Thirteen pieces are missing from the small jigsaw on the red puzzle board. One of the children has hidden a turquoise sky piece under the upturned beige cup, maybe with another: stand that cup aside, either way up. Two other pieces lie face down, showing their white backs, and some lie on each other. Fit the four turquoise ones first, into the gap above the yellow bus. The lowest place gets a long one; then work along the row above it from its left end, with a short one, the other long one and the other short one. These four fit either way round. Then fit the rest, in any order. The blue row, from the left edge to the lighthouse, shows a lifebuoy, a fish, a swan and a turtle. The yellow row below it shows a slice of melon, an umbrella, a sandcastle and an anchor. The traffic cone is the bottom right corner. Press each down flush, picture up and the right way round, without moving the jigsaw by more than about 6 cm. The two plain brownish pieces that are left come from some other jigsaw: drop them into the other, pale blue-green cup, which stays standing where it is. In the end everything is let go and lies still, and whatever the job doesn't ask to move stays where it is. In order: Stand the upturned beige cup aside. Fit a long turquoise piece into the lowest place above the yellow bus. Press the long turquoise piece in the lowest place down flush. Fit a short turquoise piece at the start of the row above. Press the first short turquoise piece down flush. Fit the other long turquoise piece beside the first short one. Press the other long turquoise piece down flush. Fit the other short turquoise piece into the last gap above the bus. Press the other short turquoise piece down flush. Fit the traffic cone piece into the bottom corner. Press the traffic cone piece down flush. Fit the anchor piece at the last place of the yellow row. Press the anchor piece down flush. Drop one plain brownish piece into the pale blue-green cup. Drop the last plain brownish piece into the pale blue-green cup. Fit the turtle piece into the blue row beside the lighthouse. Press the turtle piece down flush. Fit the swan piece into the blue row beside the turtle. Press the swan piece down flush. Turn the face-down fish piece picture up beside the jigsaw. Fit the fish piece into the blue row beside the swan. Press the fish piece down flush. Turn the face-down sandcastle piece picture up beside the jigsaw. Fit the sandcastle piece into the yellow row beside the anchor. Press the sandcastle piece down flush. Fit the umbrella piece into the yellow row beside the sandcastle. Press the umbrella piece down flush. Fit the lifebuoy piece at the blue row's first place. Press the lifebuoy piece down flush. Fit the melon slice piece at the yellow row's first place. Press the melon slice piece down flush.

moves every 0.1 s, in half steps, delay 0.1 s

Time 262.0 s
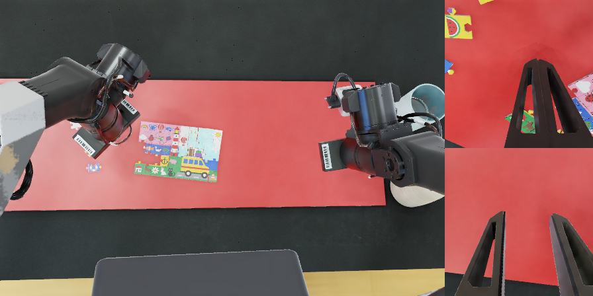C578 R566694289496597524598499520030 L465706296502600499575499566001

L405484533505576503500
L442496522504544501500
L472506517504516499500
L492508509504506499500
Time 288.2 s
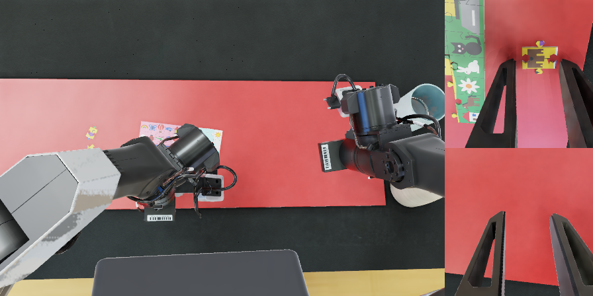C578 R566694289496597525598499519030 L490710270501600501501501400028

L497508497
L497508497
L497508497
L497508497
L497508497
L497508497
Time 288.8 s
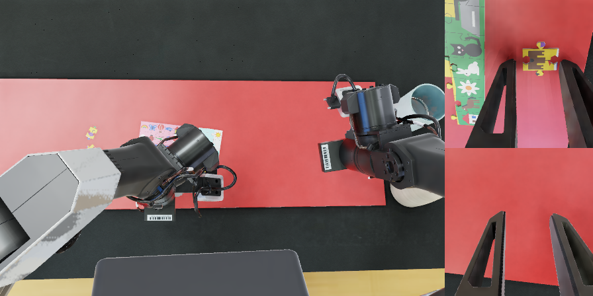C578 R566694289496597525598499519030 L490710270502600501502501400028

L498506498
L497506497
L497506497
L497506497
L497506497
L497506497
L497506497
L497506497500500502495
L497506497500500502495
L498506498500500502495
L498506500500500502495
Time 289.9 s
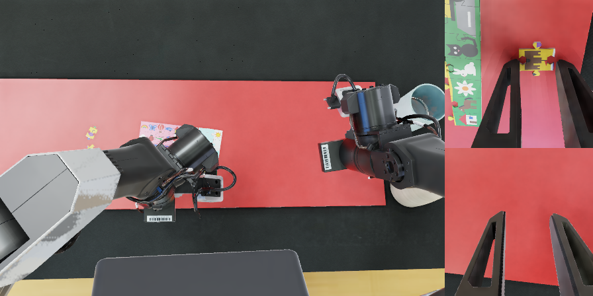C578 R566694289496597525598499519030 L490710269502600500501500400023

L498506502500500502495
L498506502500500502495
L497506503502498502495
L497506503502498502495
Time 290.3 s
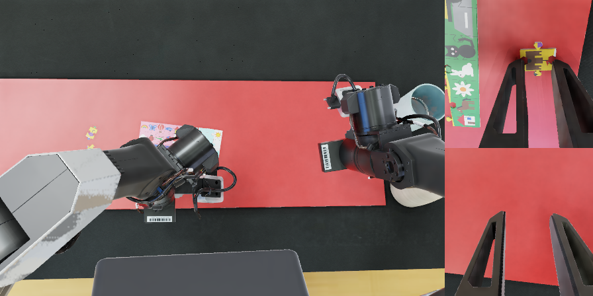C578 R566694289496597525598499519030 L490710269502600500501500400018

L497506503502500502495
L497506503502500502508
L498502502
L498498502
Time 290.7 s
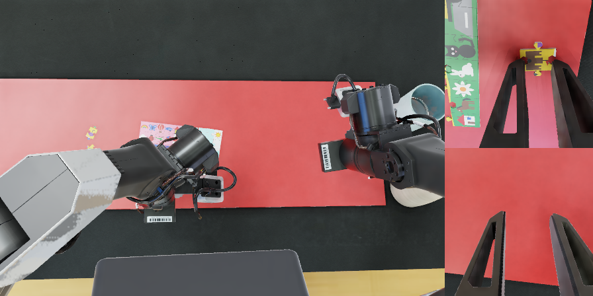C578 R566694289496597525598499519030 L490710269502600500501500400018

L497494503
L497490503
L500488502
L500486502
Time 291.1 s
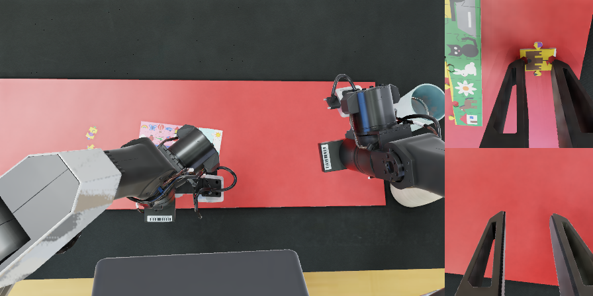C578 R566694289496597525598499519030 L490710269501600501501501400018

L502488502
L502488502
L502490502
L502490502
L502490502
L502492502
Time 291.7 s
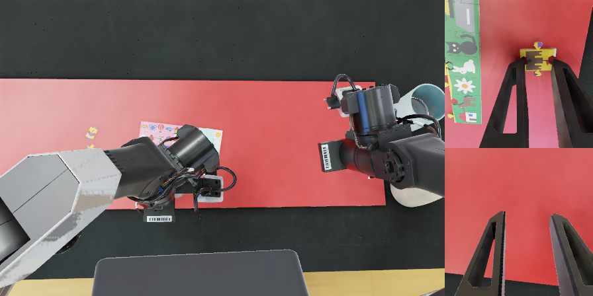C578 R566694289496597525598499519030 L490710269501600500501500400018

L502494500
L502496500
hold
hold
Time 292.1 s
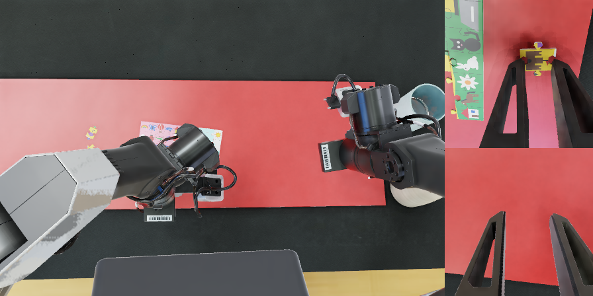C578 R566694289496597525598499519030 L490709270501600501502501400018

hold
L500490502500490500500
L500480502500480500500
L500482508500448498500
L499492512500418498500
L497498512500402500500
